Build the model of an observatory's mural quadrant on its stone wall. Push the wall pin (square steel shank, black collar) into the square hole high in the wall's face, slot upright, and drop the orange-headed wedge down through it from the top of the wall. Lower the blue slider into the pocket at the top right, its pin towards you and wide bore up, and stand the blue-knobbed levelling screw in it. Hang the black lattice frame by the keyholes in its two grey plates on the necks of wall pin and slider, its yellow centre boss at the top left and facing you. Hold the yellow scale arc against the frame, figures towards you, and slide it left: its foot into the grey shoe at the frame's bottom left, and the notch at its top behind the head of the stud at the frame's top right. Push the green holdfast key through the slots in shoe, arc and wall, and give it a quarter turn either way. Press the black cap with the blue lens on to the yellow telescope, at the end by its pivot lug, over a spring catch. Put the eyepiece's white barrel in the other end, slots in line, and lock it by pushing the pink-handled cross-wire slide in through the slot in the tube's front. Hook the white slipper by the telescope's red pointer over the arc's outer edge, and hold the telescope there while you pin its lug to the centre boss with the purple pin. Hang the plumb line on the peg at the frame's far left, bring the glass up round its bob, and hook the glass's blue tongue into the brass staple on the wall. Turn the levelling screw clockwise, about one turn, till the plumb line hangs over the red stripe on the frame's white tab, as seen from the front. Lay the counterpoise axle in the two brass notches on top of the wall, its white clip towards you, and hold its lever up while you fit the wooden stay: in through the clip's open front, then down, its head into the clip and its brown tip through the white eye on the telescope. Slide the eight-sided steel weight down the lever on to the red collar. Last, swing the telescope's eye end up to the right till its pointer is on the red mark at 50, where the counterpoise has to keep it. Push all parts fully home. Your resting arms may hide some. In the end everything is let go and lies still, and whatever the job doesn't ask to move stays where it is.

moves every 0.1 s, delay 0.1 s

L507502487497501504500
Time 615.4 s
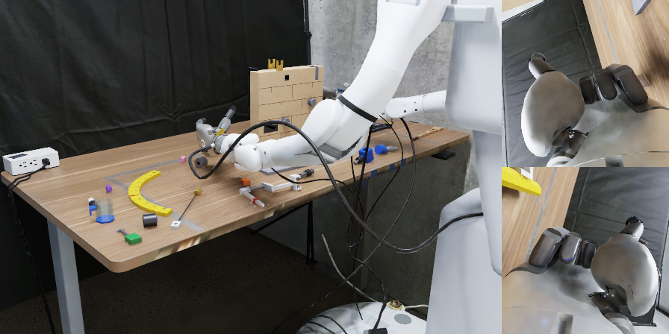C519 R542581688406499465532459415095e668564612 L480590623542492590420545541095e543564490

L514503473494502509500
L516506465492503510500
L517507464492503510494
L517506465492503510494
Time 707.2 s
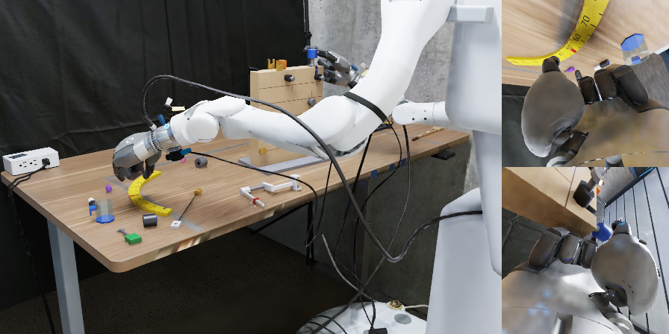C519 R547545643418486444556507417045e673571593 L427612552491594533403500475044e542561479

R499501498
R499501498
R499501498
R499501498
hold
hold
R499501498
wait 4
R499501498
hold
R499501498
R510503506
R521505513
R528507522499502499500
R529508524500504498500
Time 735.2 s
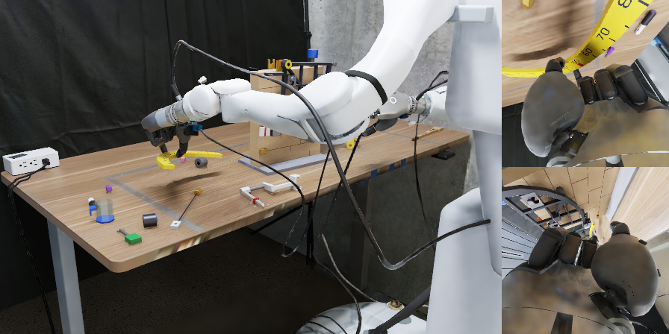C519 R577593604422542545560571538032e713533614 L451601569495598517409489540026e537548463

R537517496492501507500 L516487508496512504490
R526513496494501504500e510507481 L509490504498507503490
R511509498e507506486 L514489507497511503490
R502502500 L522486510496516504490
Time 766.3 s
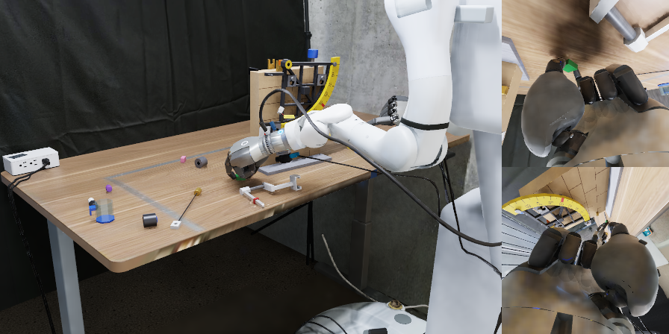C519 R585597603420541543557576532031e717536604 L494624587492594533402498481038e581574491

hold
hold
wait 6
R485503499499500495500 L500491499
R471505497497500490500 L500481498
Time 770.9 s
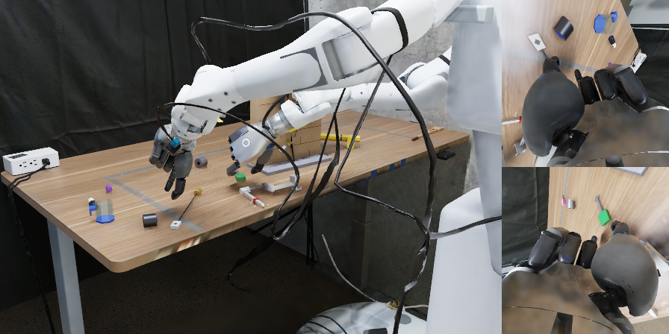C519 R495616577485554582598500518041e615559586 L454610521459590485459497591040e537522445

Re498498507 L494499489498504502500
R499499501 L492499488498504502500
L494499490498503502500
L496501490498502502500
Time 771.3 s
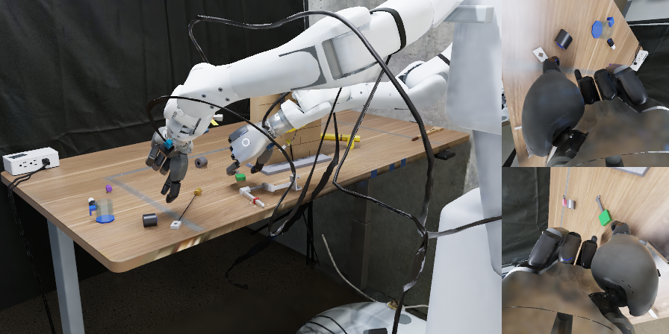C519 R495616578485554583598500518041e615558587 L451610517456588485465498594040e537521445

L497501492499503501500
L497501492499503501500
L497501491498503501500e501505501
L499502492e502507501
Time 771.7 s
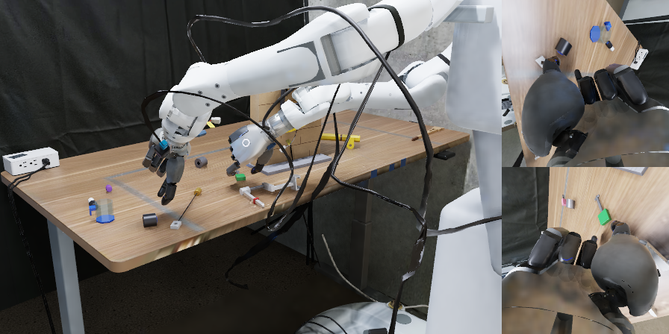C519 R495616577485555582598500518041e615558587 L451611514453587484470501595040e536521446

Re499498506 L497499498
Re499499506 L498499500
R500499502
hold
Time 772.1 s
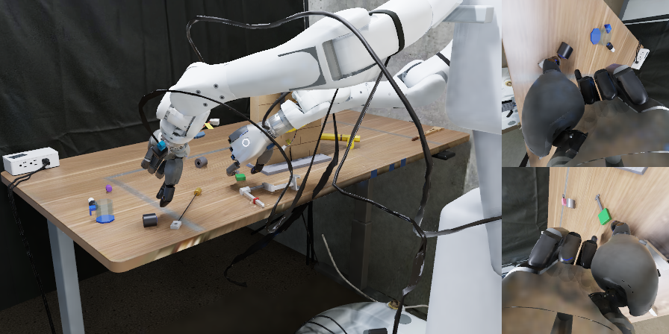C519 R495616577485554583598500519041e614558588 L450611513453587485470500595041e536522446

hold
hold
hold
hold
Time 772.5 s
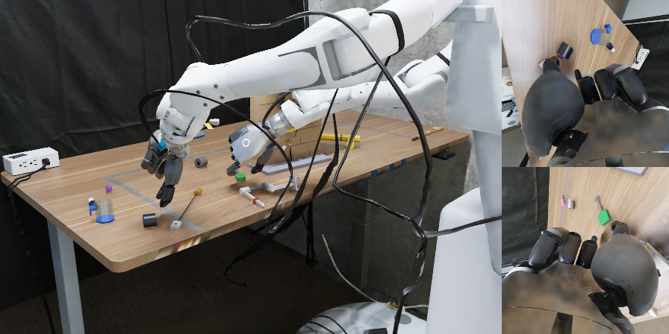C519 R495616577485555582598500518041e614558588 L450611513453587485470500595041e536522446

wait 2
R497507509
R495512516501499500500
R495512516
R496509514
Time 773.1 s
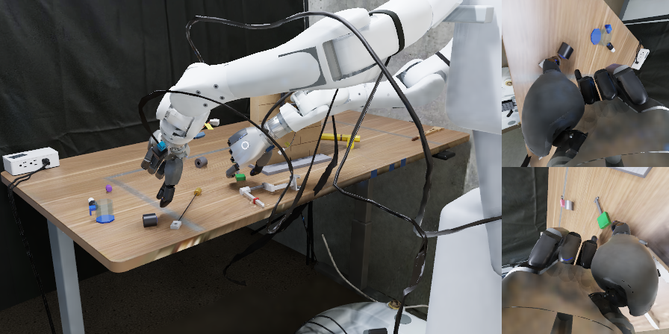C519 R494620582485554583598499519041e614557590 L450611513453587485469500595041e537522446

R495507511
R497505510
R497504508
R497504506
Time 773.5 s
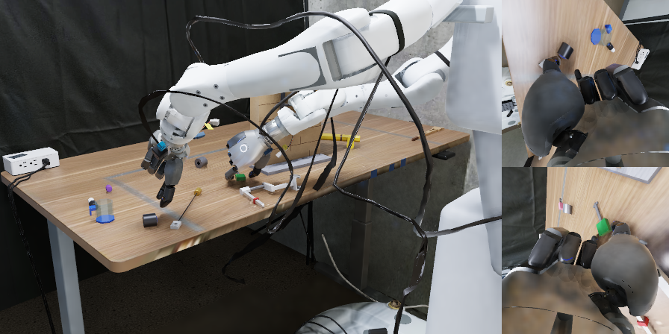C519 R493622585484554583598499519041e614557591 L450611513453587485469500595041e537522446

R497504507
R497503507
R498502505
R499501502
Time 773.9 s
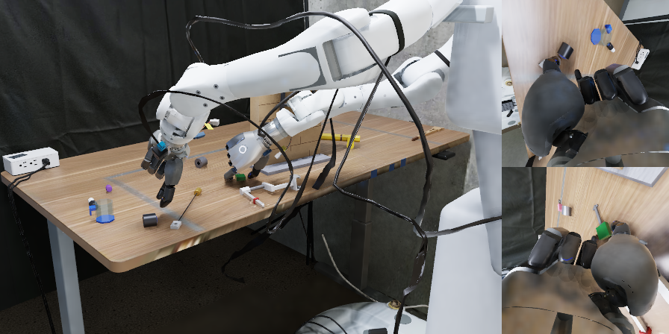C519 R493623587485554583598499519041e614557591 L450611513453587485469500595041e537522446

hold
R499502500501500501483
R498504499501500501483
R499505496500499500469e497497502
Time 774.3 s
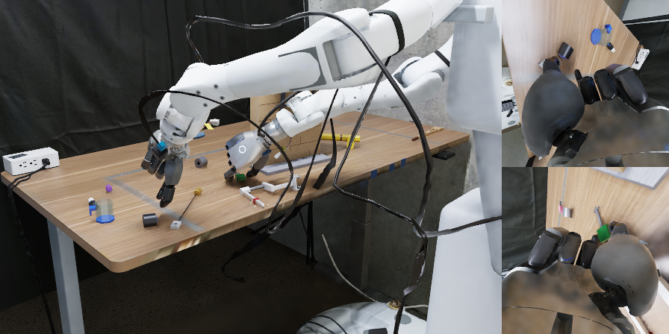C519 R493624589485552584598499518026e613556591 L450611513453587485469500595041e537522446

R499502495499499500476e497497504
R499501498500499500481
R500501501500500500481
R500501500500500500481
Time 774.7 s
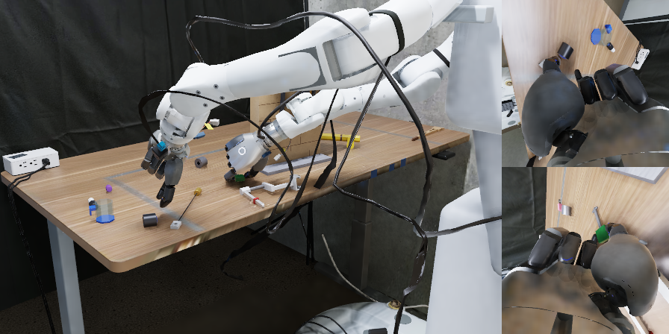C519 R492624587484553583598500519023e613556592 L450611513453587485469500595041e537522446

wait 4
R500488500
R500475500
R505465497498498503490
R511464494496495506490
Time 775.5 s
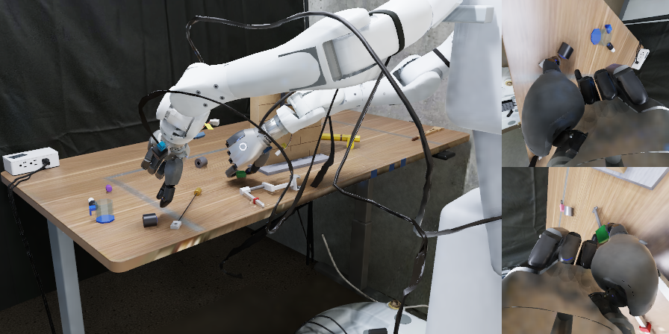C519 R493617586482554582598501521023e616557596 L450611513453587485469500595041e537522446

R522474492495493507490
R529481489494492509490
R527486488494493508490
R529487491495493508490
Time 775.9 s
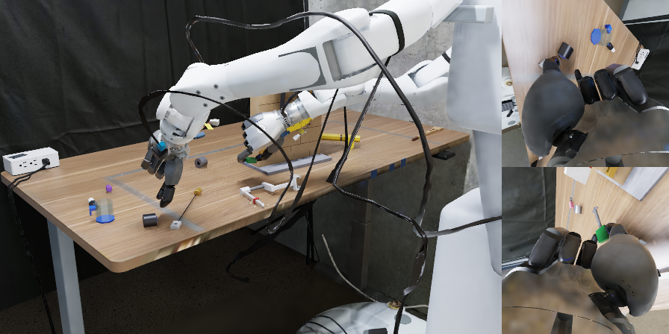C519 R503609583469557576595512530023e630561606 L450611513453587485469500595041e537522446

R531484493495491509490
R533485495496492509490
R537478501496491511490
R542471504496489513490
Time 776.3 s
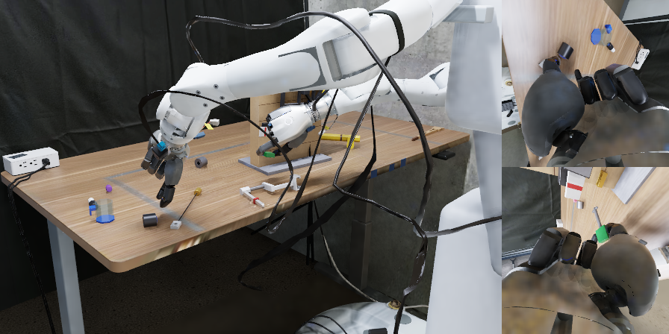C519 R516603581452556567587527541023e648562614 L450611513453587485469500595041e537522446

R533477512499492510490
R520486512500495507490
R512490509501497505490
R510492508501498504490
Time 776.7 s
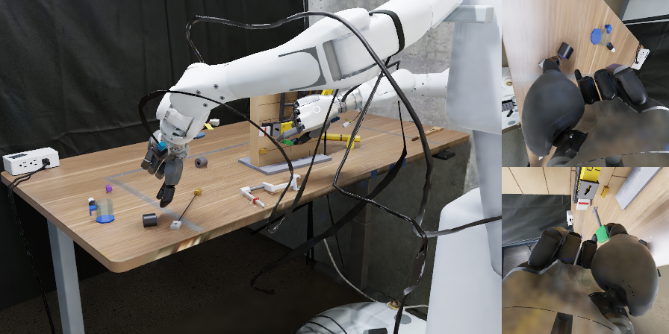C519 R527596586440550562580536548023e664558622 L450611513453587485469500595041e537522446

R507492505500498504490
R506493506500498503490
R505494505500498503490
R504494505500498503490
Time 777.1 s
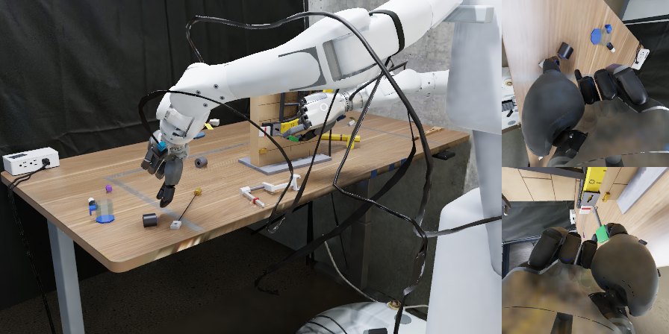C519 R529595587436548561577539550023e669556624 L450611513453587485469500595041e537522446

R505494504
R504494504500499502490
R502495501
R500497501
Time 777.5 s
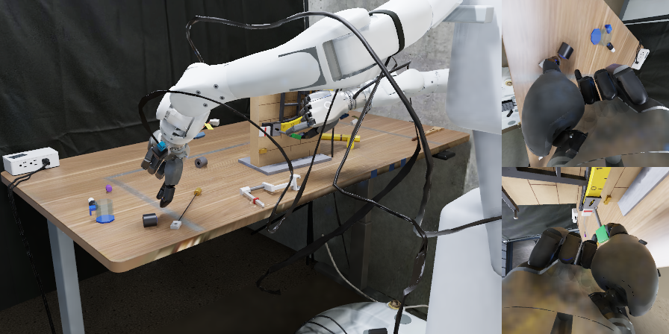C519 R531594589434546560576540552023e671554625 L450611513453587485469500595041e537522446

R499497500
R499496500
R499496500
R499497500
R500498500
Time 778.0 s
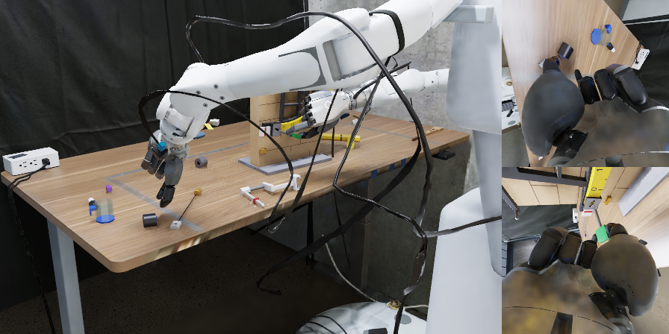C519 R530594589434546560575541552023e671554625 L450611513453587485469500595041e537522446

hold
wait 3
R498500501502501501490
R497501503503503501490
R498503501
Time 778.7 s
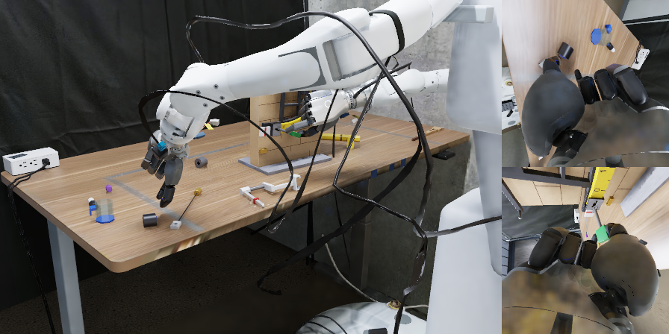C519 R530593590434543562575541552023e671554625 L450611513453587485469500595041e537522446

R500504500
R500502500
hold
hold
hold
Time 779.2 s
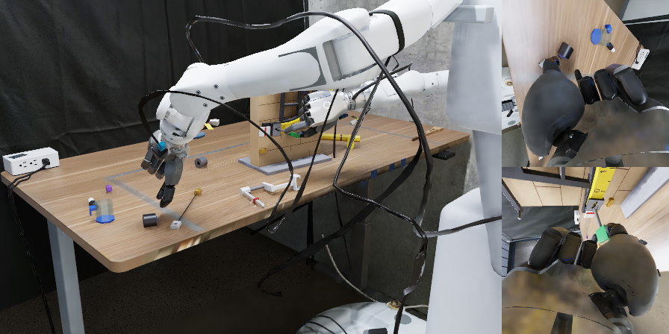C519 R530593590435544562576541551023e671555624 L450611513453587485469500595041e537522446

hold
R501502501499499499490
R501502501499498499490
hold
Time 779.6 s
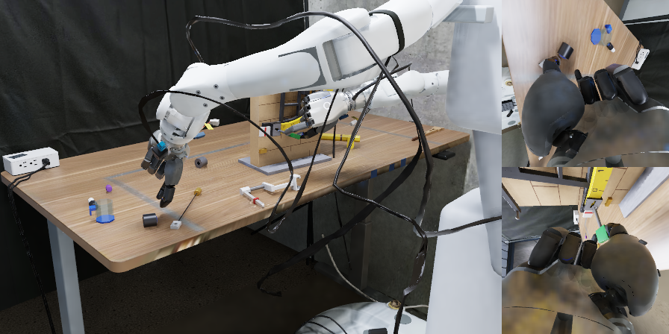C519 R530594589435545561576540551023e671555625 L450611513453587485469500595041e537522446

R499499502
hold
hold
R500498501
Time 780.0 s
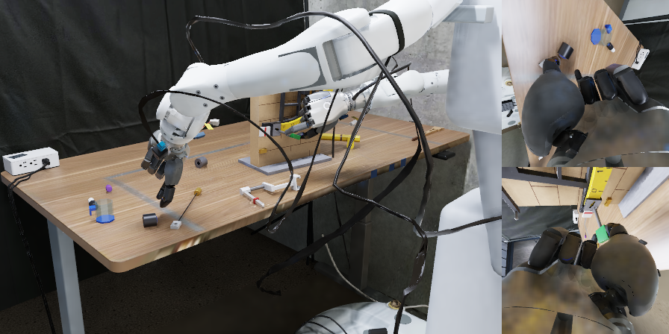C519 R530594590435545561576540552023e671555625 L450611513453587485469500595041e537522446

R500498501501500500490
hold
hold
hold
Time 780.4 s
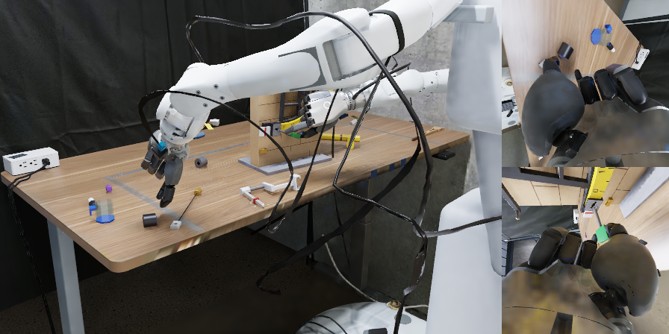C519 R530594590434544561575540552023e671554625 L450611513453587485469500595041e537522446

hold
R498500503500501501490
R496500506499501503490
R497500504
R500500501
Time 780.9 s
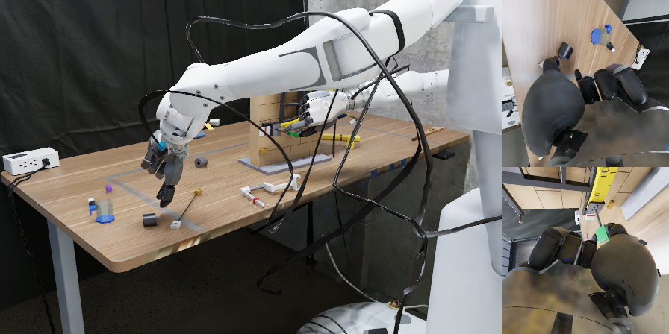C519 R529594592434543562575542551023e671555625 L450611513453587485469500595041e537522446

R499501500
R498503500
R499500501
R500497501
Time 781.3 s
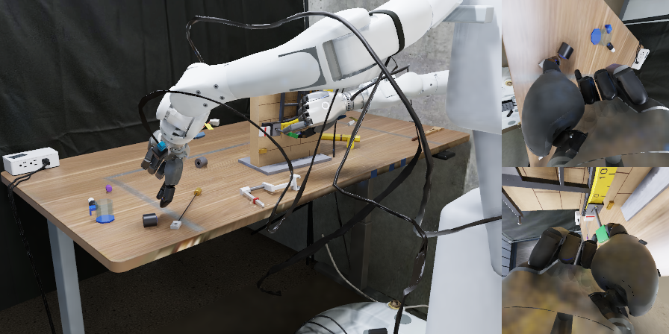C519 R529594592434543562575542551023e671555625 L450611513453587485469500595041e537522446

R499499500
R498502500
R499500501
R500497501
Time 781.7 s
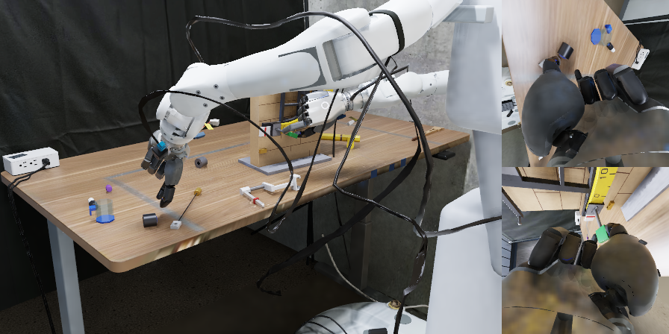C519 R528594592434543562575542551023e671555625 L450611513453587485469500595041e537522446

R499499501
R498502501
R498501502
R499499501
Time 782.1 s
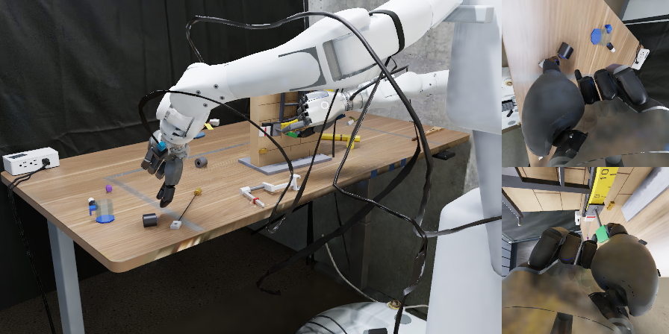C519 R528594593434543562575542551023e671555625 L450611513453587485469500595041e537522446

R499499501
R499499502
R498499502
R498501502
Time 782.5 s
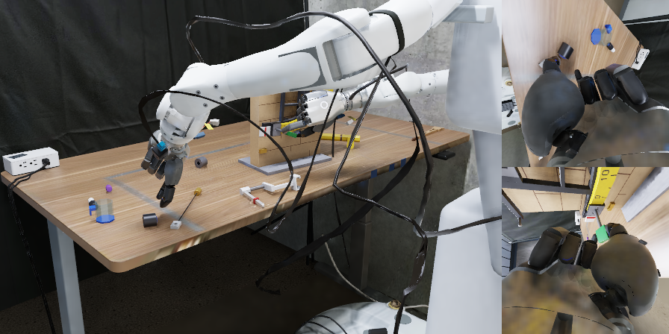C519 R528594593434543561575542551023e670554625 L450611513453587485469500595041e537522446

R498500502
R498499502
hold
hold
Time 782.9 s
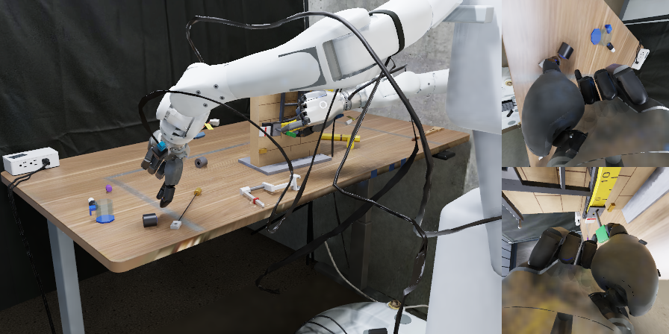C519 R527594594434543562575542551023e670554625 L450611513453587485469500595041e537522446

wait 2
R499499501
R499499501
R498500502
R497501502
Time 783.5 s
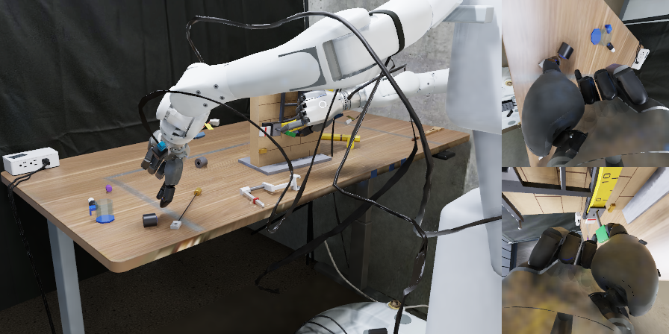C519 R527594594434543561575542551023e670554626 L450611513453587485469500595041e537522446

R498500502
R499498502
R499500502
R498501502
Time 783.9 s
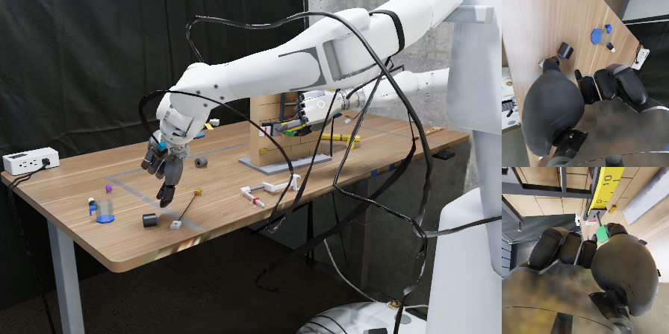C519 R526594595434543561575542551023e669554626 L450611513453587485469500595041e537522446

R498501503
R498499502
R497499505
R495500507
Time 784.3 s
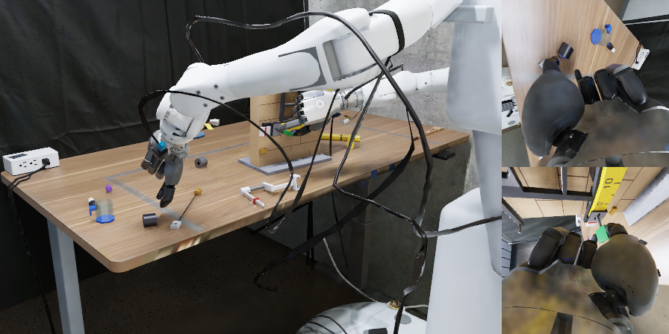C519 R525594596434543561575542551023e669554626 L450611513453587485469500595041e537522446

R494500509
R494500509
R496500506
R497499503
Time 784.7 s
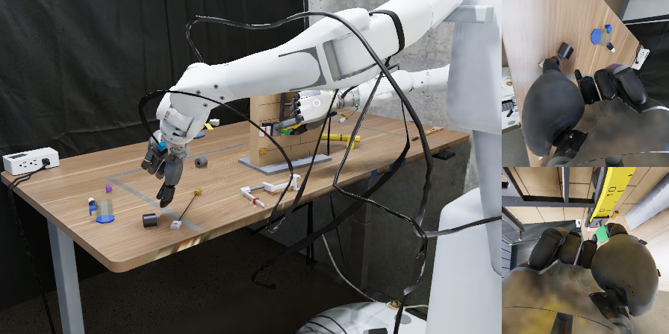C519 R523594600434543561575542551023e668553627 L450611513453587485469500595041e537522446

R498499502
R498500502
R497501502
R497500502
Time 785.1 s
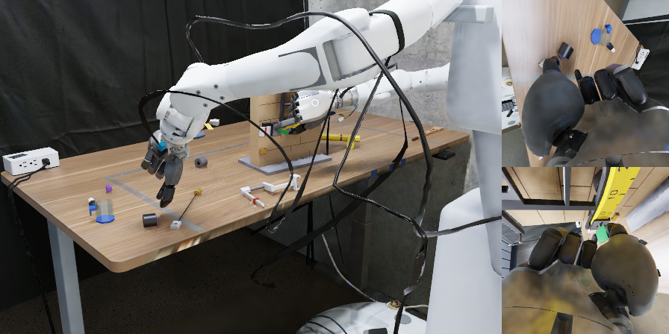C519 R522594601434543562575542551023e667553627 L450611513453587485469500595041e537522446

R498500503
R498500503
R498500503
R498500503
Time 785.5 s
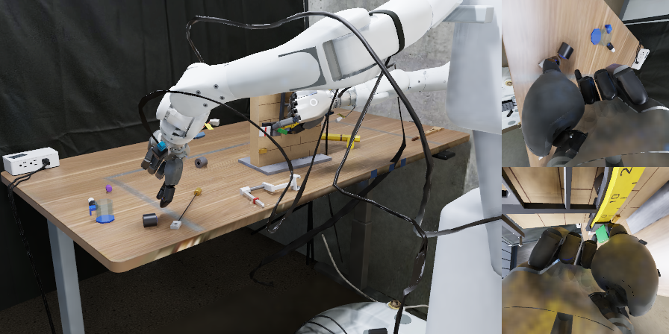C519 R522594602434543561575542551023e666553628 L450611513453587485469500595041e537522446

R497500503
R498500503
R499500503
R499500503
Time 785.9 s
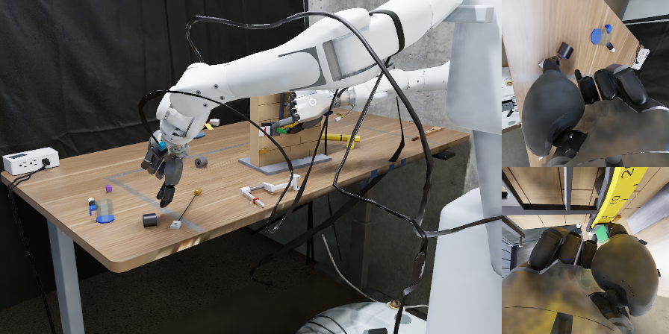C519 R521594602434543561575542551023e666553628 L450611513453587485469500595041e537522446

R499500502
R499500502
R499500503
R499500503
R499500502
R499500502
R499500503
R499500503
R499500502
R499500503
R499500503500500500505
R499500502
R499500503
R499500503
R499500502
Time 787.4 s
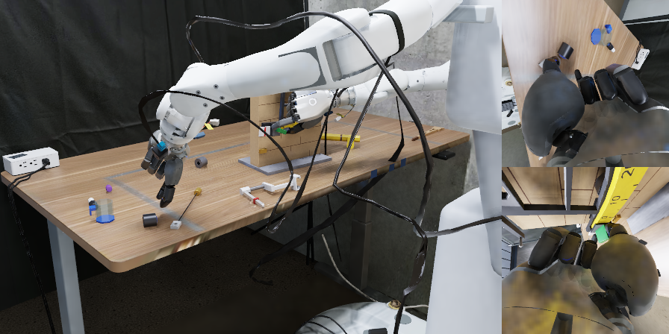C519 R521594602433544561575542551023e665553628 L450611513453587485469500595041e537522446

R499500502508502497500
R499500502515504493500
R499499501517504492500
R499498501518503492500
R499499501518503492500
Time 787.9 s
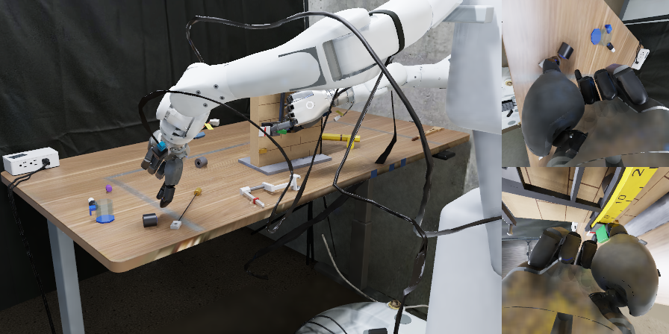C519 R521594602441535572580522555023e659553628 L450611513453587485469500595041e537522446

R499499501518502493500
R499499501518501493500
R499499501519501492500
R498499501519500492500
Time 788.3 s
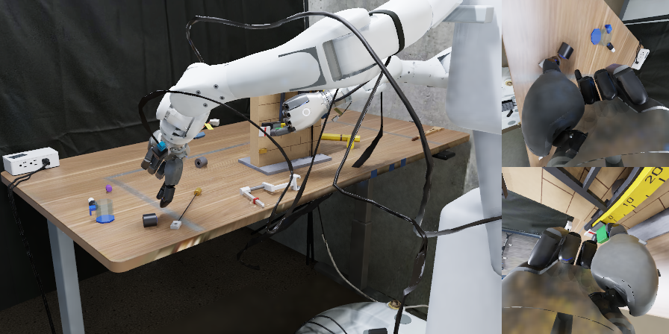C519 R521594601446520581583496556023e648553627 L450611513453587485469500595041e537522446

R498499501518500493500
R498499501518499493500
R498499501519498492500
R498499501519498492500
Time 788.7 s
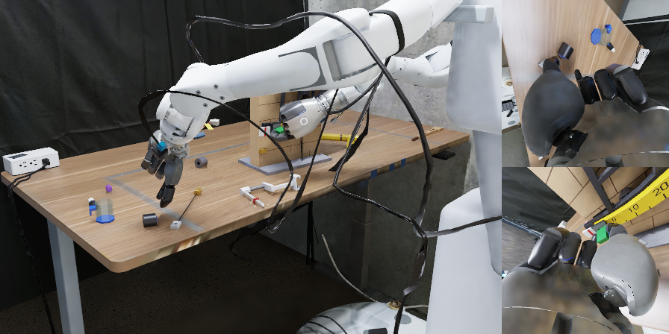C519 R521594601446507584580475554023e638553625 L450611513453587485469500595041e537522446

R498499501518497492500
R498500501517496492500
R498499501517496492500
R498500501518496492500
